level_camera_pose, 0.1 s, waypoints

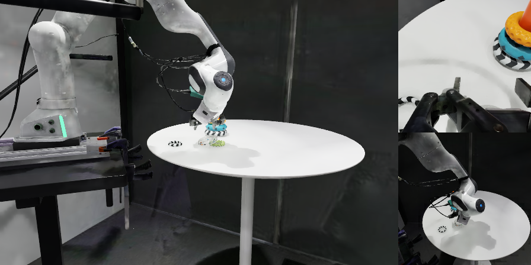R 22 282 1293, -17 63 76, 98 0 22, 78. Camera 345, 0 23 97, 100 0 0
R506571573483563576598500522078

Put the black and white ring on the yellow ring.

R491570562482565574597500524079
